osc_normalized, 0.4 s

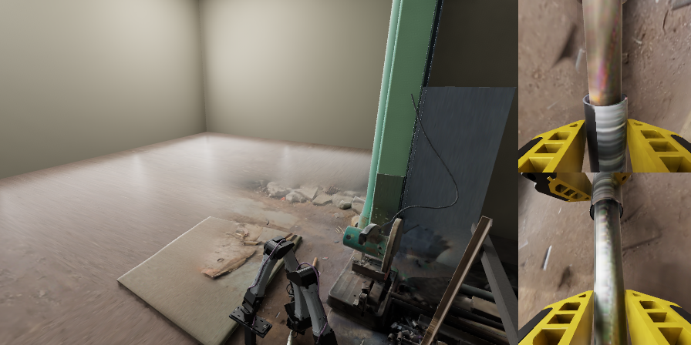R 197 47 46, 61 35 -71, 25 -94 -24, 27. L 326 84 46, 12 -21 -97, 27 -93 24, 35. Camera -830 -450 1262, 77 55 -31, 58 -81 0

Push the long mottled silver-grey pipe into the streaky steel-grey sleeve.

[0.038, 0.009, -0.046, -0.045, 0.021, 0.001, 0.74, 0.003, 0.004, -0.045, 0.012, -0.082, -0.005, 0.56]
